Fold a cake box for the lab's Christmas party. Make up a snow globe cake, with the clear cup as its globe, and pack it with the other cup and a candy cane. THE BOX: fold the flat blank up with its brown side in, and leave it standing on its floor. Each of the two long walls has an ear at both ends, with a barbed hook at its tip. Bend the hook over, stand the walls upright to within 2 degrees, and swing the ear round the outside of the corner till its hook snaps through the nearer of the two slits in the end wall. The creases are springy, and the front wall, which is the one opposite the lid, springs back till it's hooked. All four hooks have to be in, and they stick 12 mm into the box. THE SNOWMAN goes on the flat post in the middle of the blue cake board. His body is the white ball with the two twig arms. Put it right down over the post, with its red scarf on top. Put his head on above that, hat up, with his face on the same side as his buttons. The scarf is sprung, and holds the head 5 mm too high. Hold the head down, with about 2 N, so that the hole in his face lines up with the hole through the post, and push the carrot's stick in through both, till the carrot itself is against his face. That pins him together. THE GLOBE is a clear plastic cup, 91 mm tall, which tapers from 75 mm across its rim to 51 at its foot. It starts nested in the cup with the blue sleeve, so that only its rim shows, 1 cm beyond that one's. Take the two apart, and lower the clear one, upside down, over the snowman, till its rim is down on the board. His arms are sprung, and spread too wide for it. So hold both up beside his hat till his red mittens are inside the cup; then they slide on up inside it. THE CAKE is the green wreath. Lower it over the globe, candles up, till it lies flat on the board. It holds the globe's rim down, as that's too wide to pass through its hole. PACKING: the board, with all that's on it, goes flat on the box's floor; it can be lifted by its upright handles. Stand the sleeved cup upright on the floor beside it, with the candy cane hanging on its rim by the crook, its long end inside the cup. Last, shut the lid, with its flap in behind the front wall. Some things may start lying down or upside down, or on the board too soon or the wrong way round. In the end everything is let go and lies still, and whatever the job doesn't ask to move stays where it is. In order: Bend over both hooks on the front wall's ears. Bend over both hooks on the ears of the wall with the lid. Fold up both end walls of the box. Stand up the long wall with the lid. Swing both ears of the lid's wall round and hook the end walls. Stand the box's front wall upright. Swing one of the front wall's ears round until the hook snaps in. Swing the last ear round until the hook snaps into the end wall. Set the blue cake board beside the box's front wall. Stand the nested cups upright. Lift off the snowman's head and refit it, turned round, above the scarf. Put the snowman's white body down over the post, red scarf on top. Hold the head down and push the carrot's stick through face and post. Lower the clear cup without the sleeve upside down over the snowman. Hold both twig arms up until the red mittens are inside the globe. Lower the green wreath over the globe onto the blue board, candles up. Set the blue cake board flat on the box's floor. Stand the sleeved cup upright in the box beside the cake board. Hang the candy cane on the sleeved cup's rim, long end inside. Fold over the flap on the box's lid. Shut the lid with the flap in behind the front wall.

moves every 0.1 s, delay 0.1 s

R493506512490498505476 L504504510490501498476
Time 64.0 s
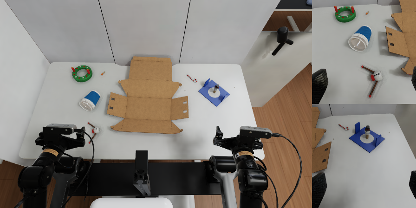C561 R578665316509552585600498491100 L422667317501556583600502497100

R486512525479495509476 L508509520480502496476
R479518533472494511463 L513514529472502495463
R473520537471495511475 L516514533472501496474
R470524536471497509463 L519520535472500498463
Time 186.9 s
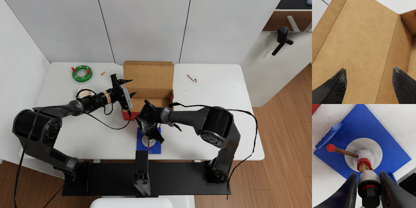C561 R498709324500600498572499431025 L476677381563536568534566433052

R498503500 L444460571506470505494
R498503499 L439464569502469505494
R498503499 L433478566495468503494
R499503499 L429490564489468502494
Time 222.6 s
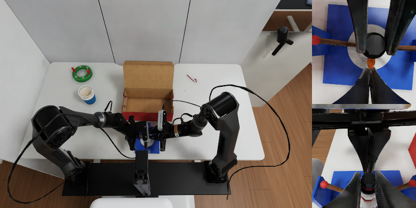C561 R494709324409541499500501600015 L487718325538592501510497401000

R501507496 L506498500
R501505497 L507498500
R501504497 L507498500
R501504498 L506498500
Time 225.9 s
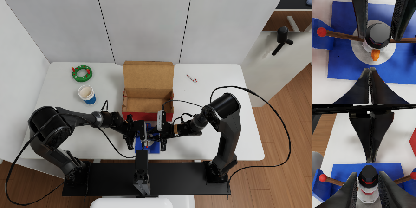C561 R496711324412548499500502600024 L485717326540592502509499400000

R496486499501499505500 L494501496
R495486499501499505500 L494501496
R495486499502499506500 L494501496
R495486499502499506500 L494502496
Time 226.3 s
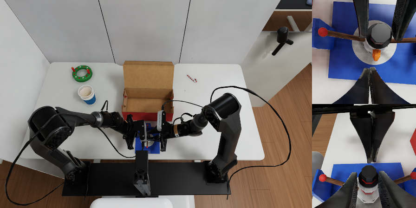C561 R496711324412548499500502600024 L485717326540592502509499400000

R495486499502499506500 L494502496
R495486499501499506500 L495501496
R495486499501499506500 L496501497
R495486499501499505500 L496501497
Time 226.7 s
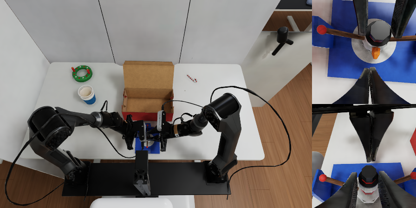C561 R496711324412548499500502600024 L484717326540592502509499400000

R495486499501499506514 L496501497
R495486499502499506511 L496501497
R495486499502499506506 L496501497
R495486499501499506500 L496501497
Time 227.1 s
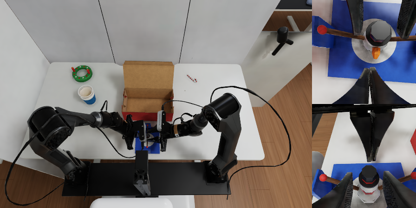C561 R496711324412548499500502600035 L484717326540592502509499400000

R495486499501499506500 L496501497
R495486499501499506500 L497501497
R495486500501500506500 L498500498
R495486500501500506500
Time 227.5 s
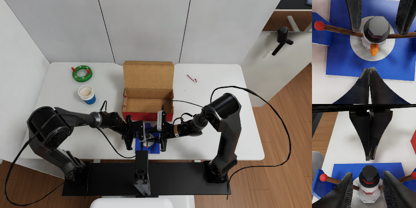C561 R496711324412548499500502600035 L483717325539592501509498400000

R495486500501500506500
R495486500501500506500
R495486500501500506500
R496486499501499505500
R496488499501499504500
R498492499501500503500
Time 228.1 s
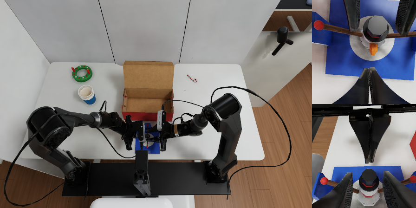C561 R495710324411546499500501600035 L483717325539592501509497400000

R498494499
R498495500
R499495499
R499495499
R499495499
R499495499
R499495499
R499496500
R499498500
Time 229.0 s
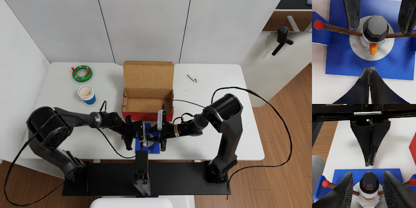C561 R495708324410544499499501600035 L483717325539592501509497400000

hold
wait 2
R518491500 L495482500
R536483500 L490464501
R540475520509506497500 L494448519509504498511
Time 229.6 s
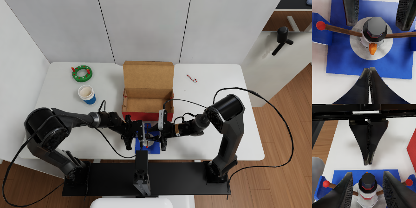C561 R499705325410543501501500600035 L482713325540592501509497400000

R535471539517512495500 L502439538518507496511
R532468561522522491506 L503438558527511498527
R534468575523529489506 L498438568531513501521
R541465579520535489507 L485445573533515509533
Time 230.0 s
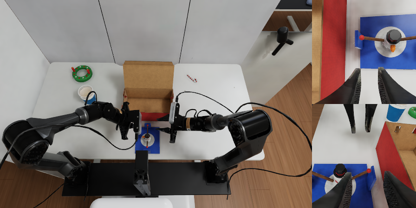C561 R509694339414545525516477596040 L482694340543589517499520402029

R547461579517538490500 L474451574533516515524
R558459571512541491506 L459462571529515523536
R566458564508543493505 L449470568526513528525
R576463548500545496508 L436485561519512534537
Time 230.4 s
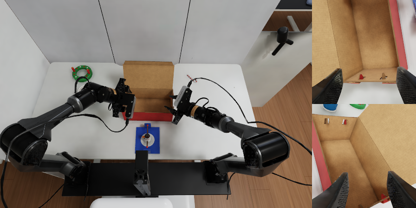C561 R524681362438544565551459576047 L470679363530586540475548416074

R582468534493546498506 L428496555514510538526
R585478513486547502509 L421509543507510540514
R586486498483548505506 L417515534502509541500
R580501476478546508505 L415524522494509541500
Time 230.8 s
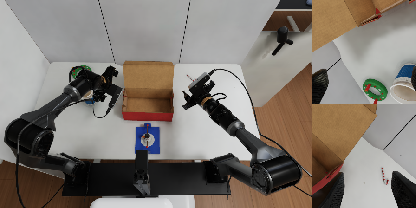C561 R549672369475551582581464546058 L445680377498588547448540424099

R573511461474545511500 L415530513489509541500
R553524440469538513500 L430537506487508533500
R536533427465532515500 L445543502487507524500
R517540418464523516500 L469533500491504513500
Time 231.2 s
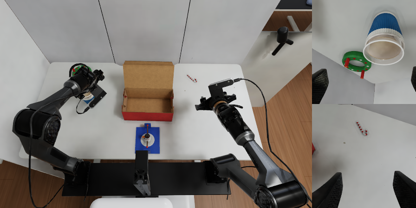C561 R568677353501573568598485514060 L421691378468587537433507426099

R504544414463517516500 L487519501496503506500
R498532440474508510500 L498507504499503502500
R498518467485504504500 L501503505
R501505488495501501500 L502503504
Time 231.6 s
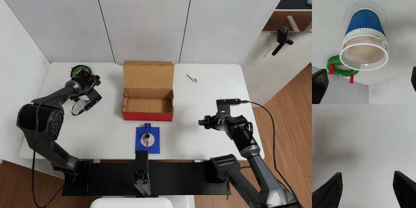C561 R568687333498589545600502502060 L417695378464587534432500427099

R502501496 L503503504
R502501496 L503503504
R502501497 L502503504
R503501497 L502503504
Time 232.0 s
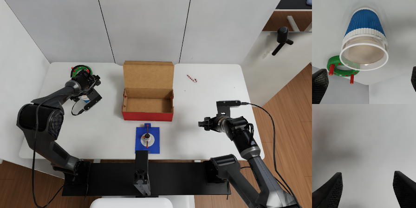C561 R568687332497590544600502502060 L417695378464587534432500427099

R503501497 L502503504
R503501497 L502503504
R502501497 L503503504
R502501497 L502503504
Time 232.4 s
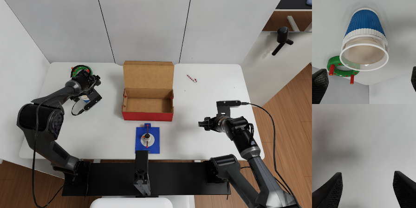C561 R568687332497590544600502502060 L417695378464587533432500427099

R502501497 L502501503
R502501497 L501500503
R502501497 L501500503
R502501497 L501500503
R502501497 L501500503
R502500498 L501500503
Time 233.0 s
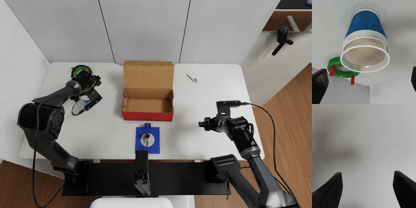C561 R568688332497590543600502502060 L417696378464587533431500427099

L501500503
L501499502
L501499502
hold
hold
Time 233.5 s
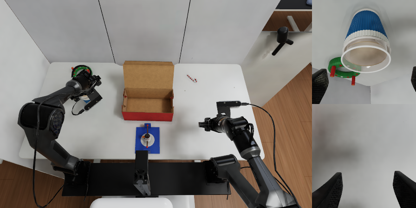C561 R568688332498590543600502502060 L417696378464587534431500428099

hold
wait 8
L494510508
L489521516501500501500
L489524516
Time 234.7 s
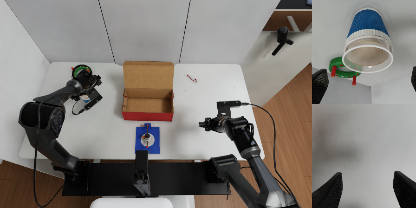C561 R569688332498590543600502502060 L416699381464587534430499428099

L490521513
L494511507
L496505503
L498501500501498499495
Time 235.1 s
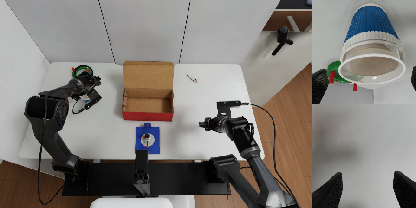C561 R569688332498590543600502502060 L414704384464587535429499429099

L499500499501498499495
L499500499501498499492
L499501499500499499492
L499501499500499499492
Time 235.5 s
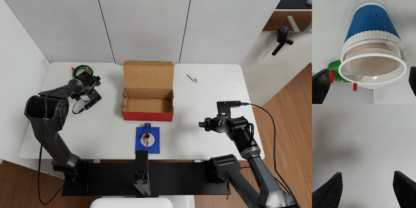C561 R569688332498590543600502502060 L414704384464586535430500429090

L499501499500499500492
L499501499500499499492
L499501499500499499492
L499500499500499500492
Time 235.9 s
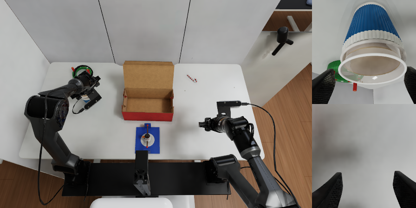C561 R569688332498590543600502502060 L414704384464586535430500429079

L500500498500499500492
L500501498500499499492
L500501499500499499492
L500500499500499500495
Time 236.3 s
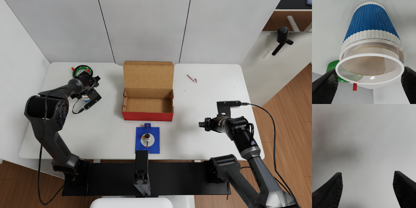C561 R569688332498590543600502502060 L414704384464586535430500429075

L500500498500499500495
L500501498500499500506
L499501499
hold
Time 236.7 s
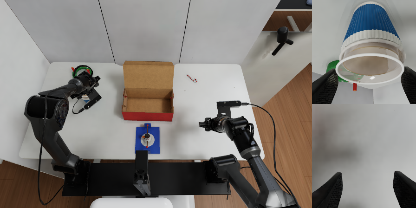C561 R569688332498590543600502502060 L414704384464586535430500429075

hold
L500501498
hold
hold
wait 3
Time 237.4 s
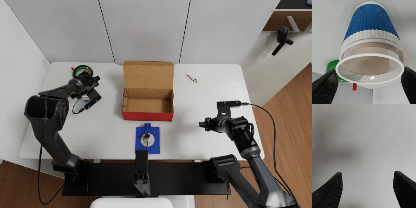C561 R569688332498590543600502502060 L414704384464586535430500428075

hold
hold
L500494499
L500488499
L500482499
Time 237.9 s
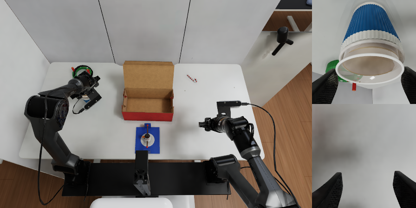C561 R569688332498590543600502502060 L413704384464586535430500428075

L500477500
L500481501
L500487501
L501492500
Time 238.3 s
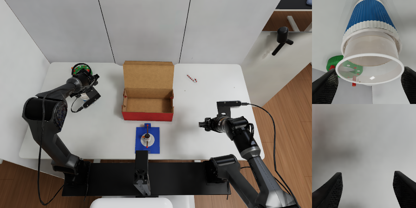C561 R569688332498590543600502502060 L413700384464586535430499428075

L501493501
L501493501
L501493501
L501493501
L501493501
L500493501
L500494501
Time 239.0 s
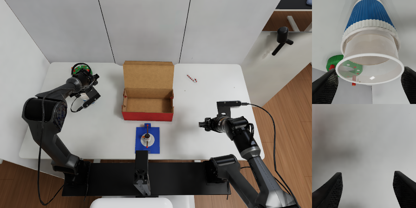C561 R569688332498590543600502502060 L413699384463586535430499428075

L500496501
L501497500
L500498500
L500498501
L500498501
L500498501
hold
L501498500
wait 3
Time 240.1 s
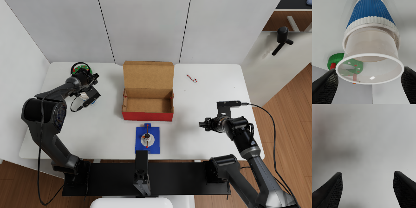C561 R569688332498590543600502502060 L414698384464586535431500428075

hold
R469493505497501515509 L500487500
R438485510494501531509 L499474500
R416472515492502543513 L500464500
R409465516491502548509 L500461499
R413455520492502548513 L499461498
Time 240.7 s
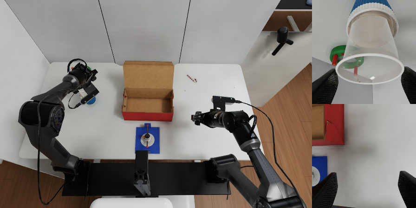C561 R548680336465586538592538498077 L414688384464586536431501428075

R418448523493503547509 L499462497
R426439528494504546500 L499475498
R432433531494505546500 L499488498
R442443532495505539500 L517481500515500490500
